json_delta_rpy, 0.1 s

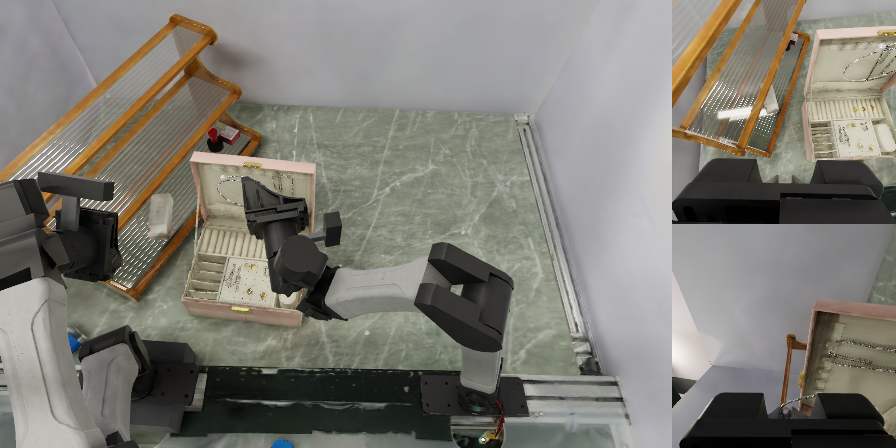R 289 126 264, 97 21 15, 15 -1 -99, 12. L 147 326 239, 62 -11 -77, -16 -99 1, 16. Camera -183 -2 922, 52 -3 -85, 1 -100 4

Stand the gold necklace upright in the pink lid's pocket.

{"right": {"rotation": {"roll": -0.1, "pitch": 0.1, "yaw": 0.0}, "grip": 0.10}}
